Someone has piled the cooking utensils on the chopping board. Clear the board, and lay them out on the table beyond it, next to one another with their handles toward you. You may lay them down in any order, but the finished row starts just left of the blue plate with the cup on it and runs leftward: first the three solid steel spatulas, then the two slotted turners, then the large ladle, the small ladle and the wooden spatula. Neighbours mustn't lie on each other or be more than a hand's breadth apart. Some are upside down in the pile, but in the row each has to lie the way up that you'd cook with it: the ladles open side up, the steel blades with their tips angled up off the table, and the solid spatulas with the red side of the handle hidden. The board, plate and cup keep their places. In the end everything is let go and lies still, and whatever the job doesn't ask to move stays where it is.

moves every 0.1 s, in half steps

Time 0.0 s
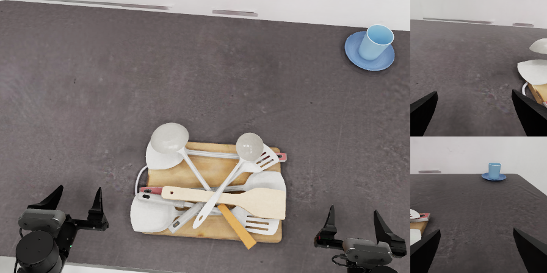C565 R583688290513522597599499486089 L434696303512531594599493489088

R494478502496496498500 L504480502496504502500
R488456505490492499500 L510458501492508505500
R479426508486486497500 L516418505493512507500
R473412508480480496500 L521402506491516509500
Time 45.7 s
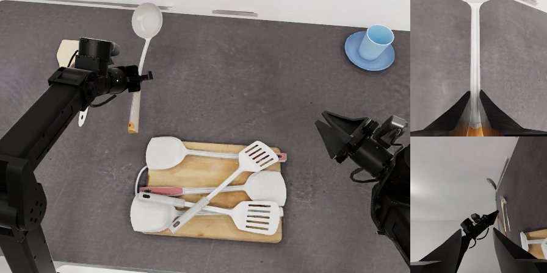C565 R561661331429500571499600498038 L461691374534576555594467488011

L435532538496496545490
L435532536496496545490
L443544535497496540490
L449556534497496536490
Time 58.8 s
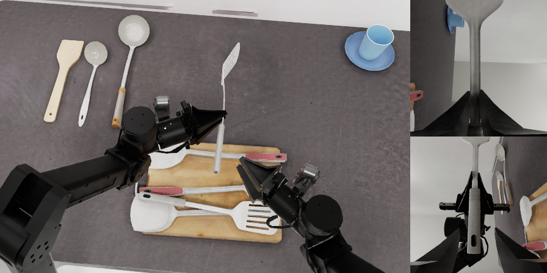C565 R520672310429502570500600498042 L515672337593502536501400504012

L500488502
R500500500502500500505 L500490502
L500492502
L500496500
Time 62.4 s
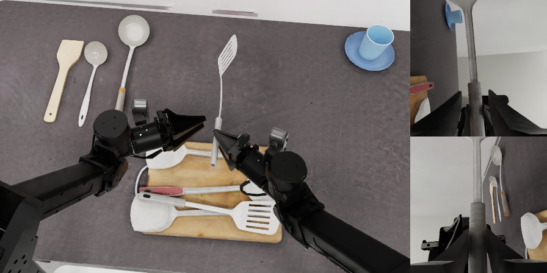C565 R508672327430512570514599497020 L503670332595503531505400494032

R493546535494500454490 L484516475526520518500
R493548535494502452490 L486516475526522518500
R493546533494502452490 L484514477526522518500
R493544533494500452490 L486510477526522518500
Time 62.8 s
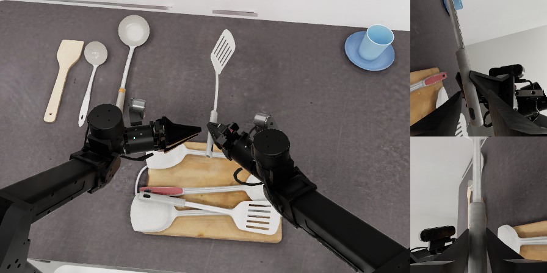C565 R505678335437534570543590495020 L500673327598511518515404475032

R495546533492500452490 L486510477526520518500
R495546531492502452490 L486514477526520518500
R495546531494502452490 L484514477525522516500
R496544530494500452490 L484514477525522516500
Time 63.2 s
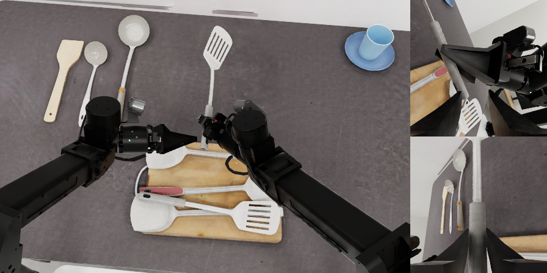C565 R503684341447550569564577493020 L498675324598518509520410460032

R498544530494500452490 L484512475526522518500
R498544530494502450490 L484512475526522518500
R498544530494502450490 L482512473526522518500
R500544530492502452490 L482514473525522516500
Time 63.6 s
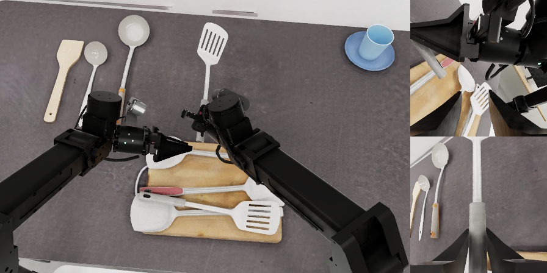C565 R501690348465565567584553493020 L495677319596529499523422442032

R500544530492502452490 L484512473525522516500
R502544530494502450490 L484512475525522516500
R502544528494502450490 L482516477524520518500
R502544528494502450490 L480518478524520518505
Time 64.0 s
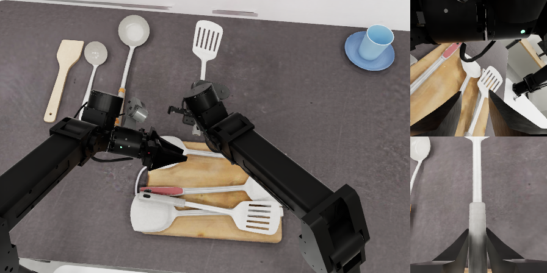C565 R499696355483573566596528493020 L492679315591539492521435427033

R504542528492502451490 L482518475524520518505
R506556528492502454490 L482516475524520518500
R508570527492504456490 L482514477524522518500
R512582523496504470490 L484512477524522518500
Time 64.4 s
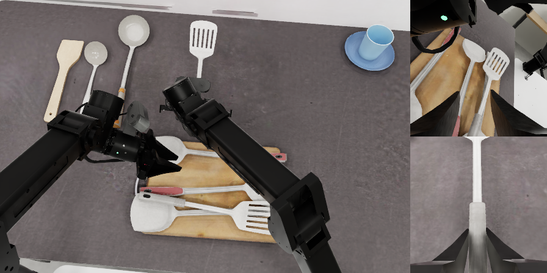C565 R498705362501577564600505493020 L489681312585551487517450415037

R513582515497504482490 L484512475524522518500
R511562513500504494490 L482514473524520518500
R511546515 L482510475523520516500
R509526509 L482510475523520516500
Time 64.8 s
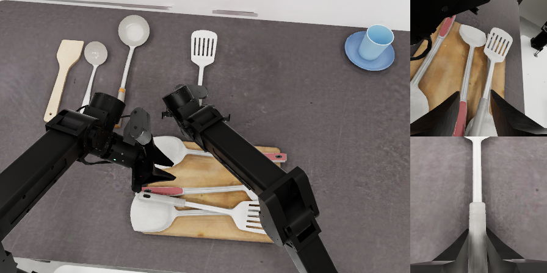C565 R499715364504577564600501492020 L486683308577562486510466406037

R506516503 L484512475522522518500
R506510498498502496520 L482512475522522518500
R506510498498502496520 L482514475522520518500
R507494491498502496516 L482510475524520518500
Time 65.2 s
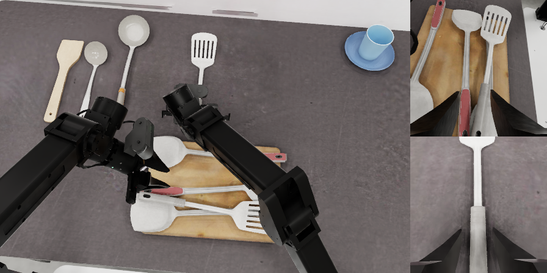C565 R499714365504576564600501492037 L483685305568572487500483402037

R507480483498502496500 L482512473522520518500
R504456474 L482514475519518516500
R500440472 L484512477517516515500
R502450476 L486510481513512513500
